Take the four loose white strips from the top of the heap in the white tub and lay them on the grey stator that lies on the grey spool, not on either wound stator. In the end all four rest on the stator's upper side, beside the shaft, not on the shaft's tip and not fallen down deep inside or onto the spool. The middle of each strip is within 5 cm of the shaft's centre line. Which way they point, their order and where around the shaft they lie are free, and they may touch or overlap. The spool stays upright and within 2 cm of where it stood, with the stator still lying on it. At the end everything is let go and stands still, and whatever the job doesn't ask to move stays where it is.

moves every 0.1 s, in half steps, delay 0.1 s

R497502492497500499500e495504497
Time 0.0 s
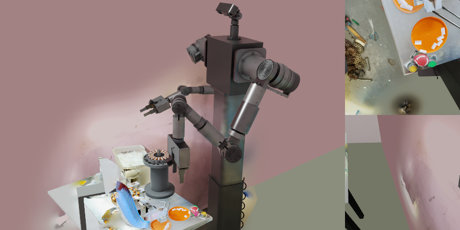C519 R448690792413536467466502594080e586667854 L503690594499600501468498595080e559667605

R493506473492498494500e481514494 L503502503
R487508443486494490500e459530486 L503502503
R481508418482492485500e438542479
R477504394479488482500e418550471
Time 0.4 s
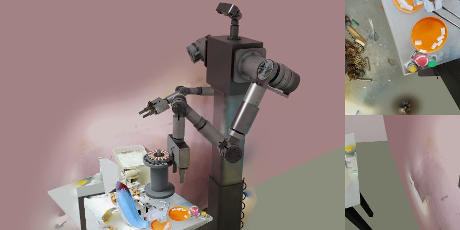C519 R447691784416539462464511593080e580671851 L502690594499600501468498595080e559667605

R477496375477484481500e401552464
R479490363478484478500e384550457
R482484360483482476500e369544451
R487476361488480477500e356534448
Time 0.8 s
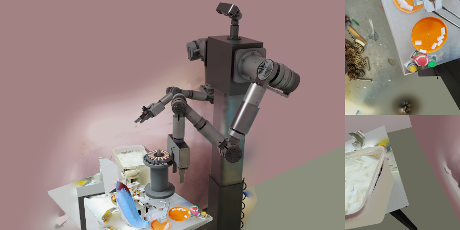C519 R444693757429547447458532585080e559681844 L503690594499600501468498595080e559667605

R488468371492482477500e349522448
R491466387499484479500e347508446
R493466405507486483500e351494447
R490466427511488483500e356480449
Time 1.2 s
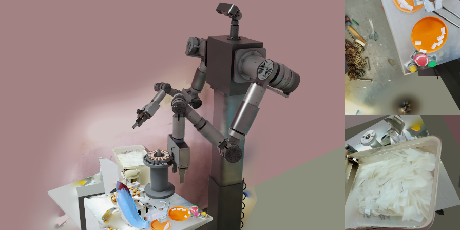C519 R444689732446558438456543579080e529685833 L503690593499600501468498595080e559667605

R486466448513492487500e366470455
R482466466515498493500e383464461
R483470480515500495500e400462466
R483474489513500496500e419464473
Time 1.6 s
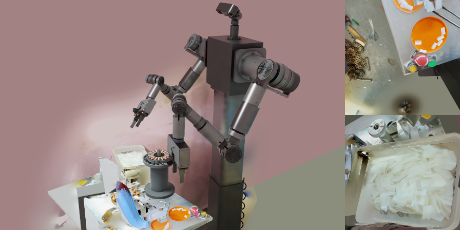C519 R443684722455569443457539581080e504679823 L503690593499600501468498595080e559667605

R484480495512502498500e440470480
R487486498506502500500e465480489
R496494499e487492498
hold
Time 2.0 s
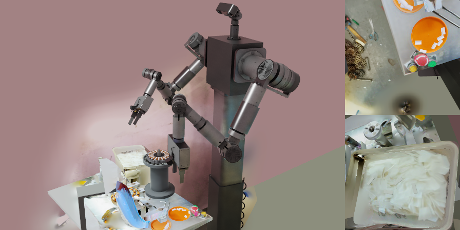C519 R440680721455573449458534584080e493674819 L503690593499600501468498595080e559667605

hold
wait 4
R496504499e499500496
R485514494506500498500e495496485
R475528489513498494500e489492468
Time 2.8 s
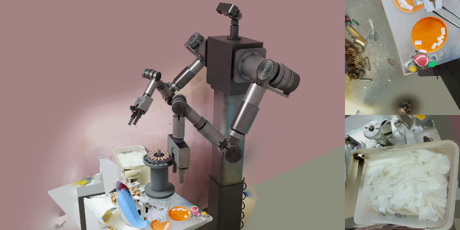C519 R440682721456574450459533585080e492674818 L503690593499600501468498595080e559667605

R469538483516498490500e486488454
R470548479520496489500e485486442
R472556474523492486500e482480434
R480560473526490483500e481474426
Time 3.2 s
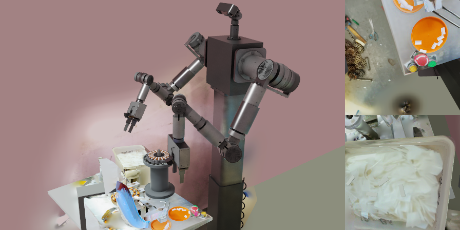C519 R433692718463584460458524588080e490671809 L503690593499600501468498595080e559667605

R491562473530488482500e484470421
R505560471529484480500e486466420
R516556473529482480500e489466424
R525550481527482480500e492464427
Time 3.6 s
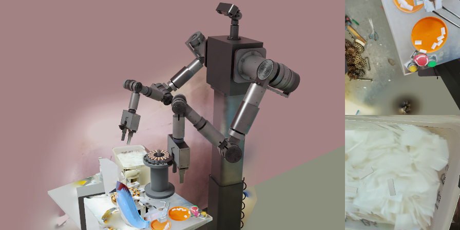C519 R432706714480595477452510587080e486665793 L503690594499600501468498595080e559667605

R531542485525480481500e495466434
R534532488523482482500e497466442
R533524491518486485500e498470452
R525516494513488489500e501478466
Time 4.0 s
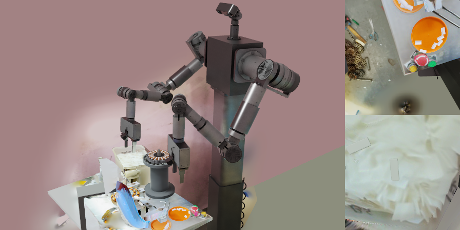C519 R438715712495600494441502581080e485659781 L503690594499600501468498595080e559667605

R514508497508492493500e501486478
R508502497e499494492
R501500497
R500500500
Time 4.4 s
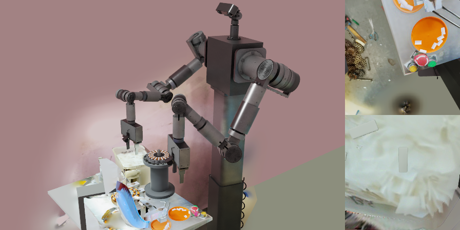C519 R441717712500600500437500578080e485656777 L503690594499600501468498595080e559667605

R500500500
hold
R500508500500500500460
R499518503500500500460
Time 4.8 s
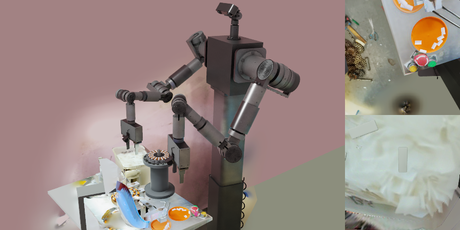C519 R441717712499600500437500578070e485656777 L503690594499600501468498595080e559667605

R499522503500502500460
R501522502500502500474
R501522502500500500490
R501522502
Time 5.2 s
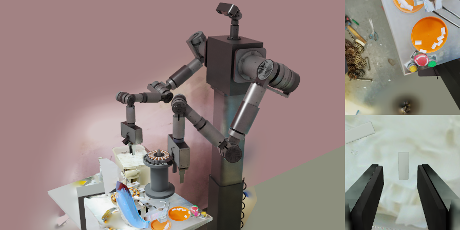C519 R441721712499600499438500578022e486657777 L503690594499600501468498595080e559667605

R501522502
R501522502
R503518501
R502512499
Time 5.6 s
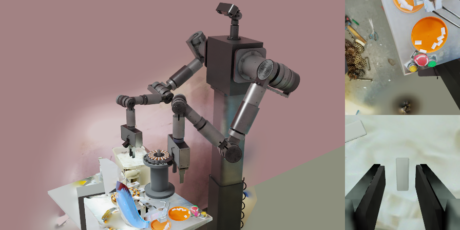C519 R441726712499600499438500578020e487658777 L503690594499600501468498595080e559667605

R503508501500500500490
R503506503500500500490
R503502501500500500486
R503502501500500500488
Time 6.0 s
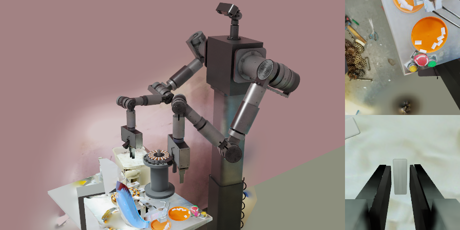C519 R440727713499600499438500578010e487658777 L503690594499600501468498595080e559667605

R503492497499502498493
R501478496499504498493
R508466480496514499493
R518458466493524498493
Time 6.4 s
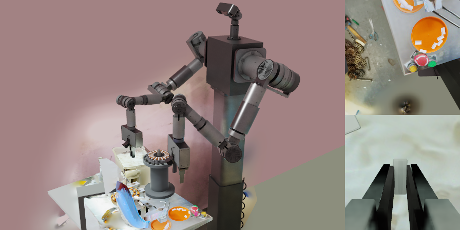C519 R442723712500600499443501582007e488658776 L503690594499600501468498595080e559667605

R535450446491524499493
R547444427491524499493
R553440419491524499493
R553440419491524499493
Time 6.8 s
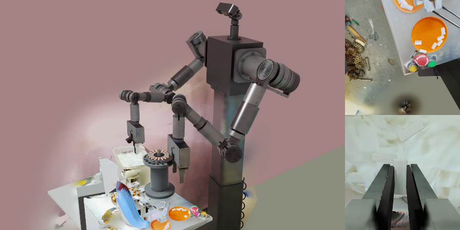C519 R449714700500600493459506591007e490656771 L503690594499600501468498595080e559667605

R553440421491524499493
R553440421491524499493e513472458
R553440419490524497493e511468458
R550438422491524499493
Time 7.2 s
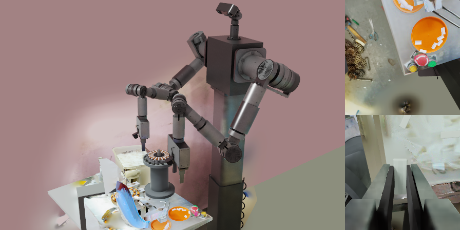C519 R460701684500599487479513597007e495651761 L503690594499600501468498595080e559667605

R548444429491522499493
R544452437491522499493
R533464453493520498493
R515474470494518502493
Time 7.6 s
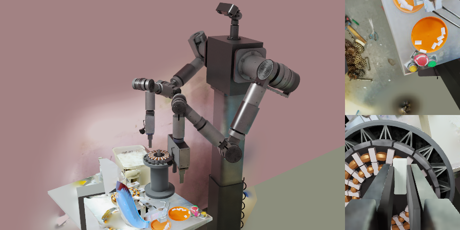C519 R469691670499598481497519598007e497645754 L503690594499600501468498595080e559667605

R506488485496510501493
hold
hold
hold
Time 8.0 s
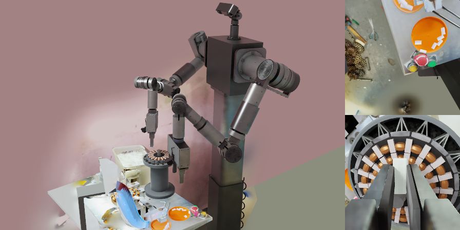C519 R471689667497598479504521598007e496644753 L503690594499600501468498595080e559667605

R501508497
R505518496
R507522496
R507524496
R506524498
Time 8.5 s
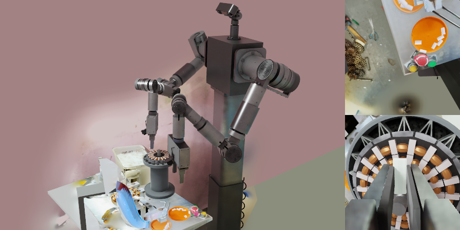C519 R471692666496598479503522598007e497644754 L503690593499600501468498595080e559667605

R504524499
R502518499
R503514501
R501512502
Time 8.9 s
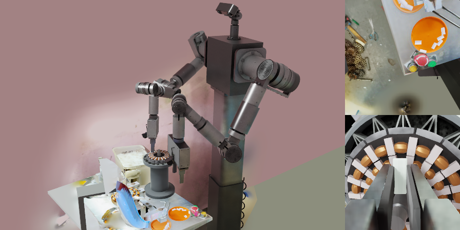C519 R472696666497598479503522598007e497646754 L503690593499600501468498595080e559667605

R500510500
R500506500502500499514
R500502500500500500513e489496504
R498492501
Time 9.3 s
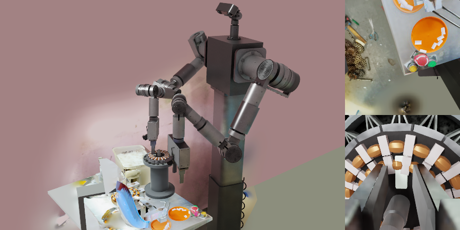C519 R473698666497598479503521598019e497646754 L503690593499600501468498595080e559667605

R493486504
R469468521
R443454536
R427450541
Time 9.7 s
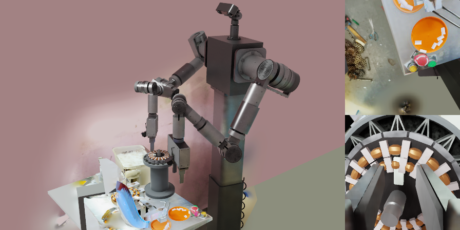C519 R469693668497598479503521598021e494645756 L503690593499600501468498595080e559667605

R428450543
R456472526
R485492507
hold
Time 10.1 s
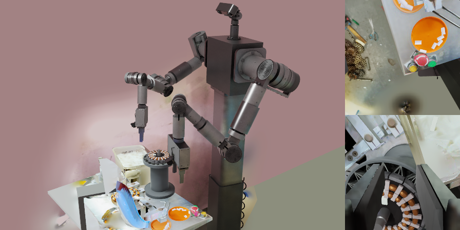C519 R457685675496598479504521598021e486642760 L503690593499600501468498595080e559667605

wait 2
R491522499503504501500e505500496
R473576501510518503500e514506491
R460634512516530505500e526514489
R463662529519532506500e533518487
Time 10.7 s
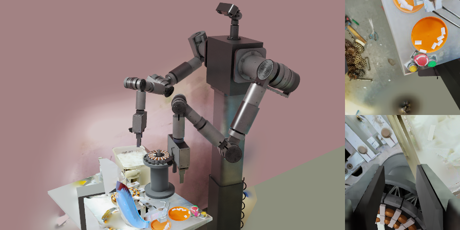C519 R452696676492598483512517598021e488643759 L503690593499600501468498595080e559667605

R476652540520526508500e532520489
R491602535515514506500e523512492
R503540514504504501500e510508499
R503508501
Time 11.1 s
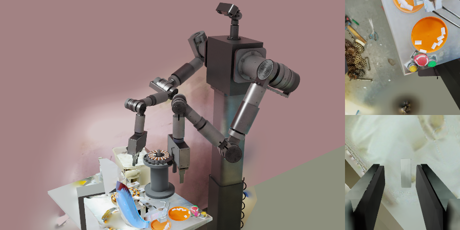C519 R447722682486599497527507596021e493645757 L503690593499600501468498595080e559667605

hold
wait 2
R501506502500496500500
R499514504500494500500
R500518506500494500500
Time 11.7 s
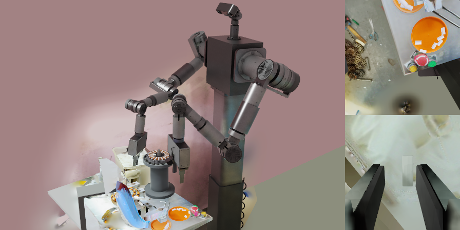C519 R448723682486599495525508597021e494646757 L503690593499600501468498595080e559667605

R500518506500494500500
R499514504
R501510502
R503508501502500499489
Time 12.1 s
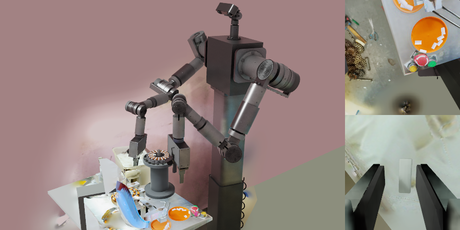C519 R448726682486599495522508597021e494647758 L503690593499600501468498595080e559667605

R503506503502500499489
R503502501500500500486
R500502500500500500489
R499492498500502500494
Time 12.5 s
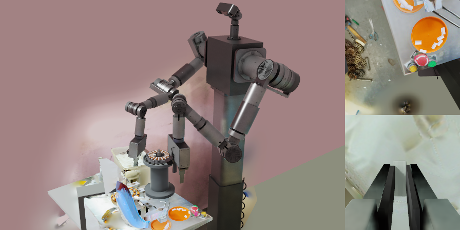C519 R447727683486599495522508597007e494647758 L503690593499600501468498595080e559667605

R499482498500504500494
R502466499497516497494
R507450496494528494494
R520430489493530492494
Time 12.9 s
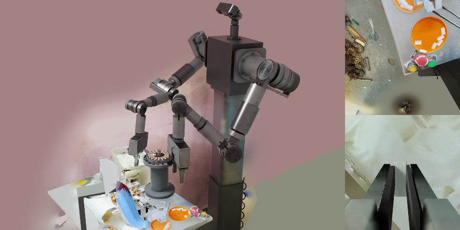C519 R449722682488599495531508595007e494647757 L503690593499600501468498595080e559667605

R532416487493528492494
R544418479494528494494
R555426475494530494494
R568434471494528494494
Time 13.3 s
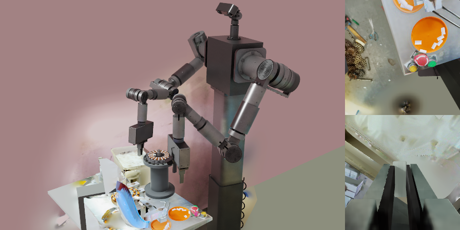C519 R456705681492599494554509584007e494646756 L503690593499600501468498595080e559667605

R574440469494528494494
R570450470493528492494
R556456477494528494494
R541468484496524495494
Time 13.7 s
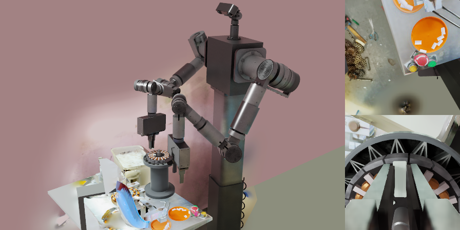C519 R471694675497599490573509568007e496644754 L503690593499600501468498595080e559667605

R528478488497520497494
R511490494497510499494
hold
hold
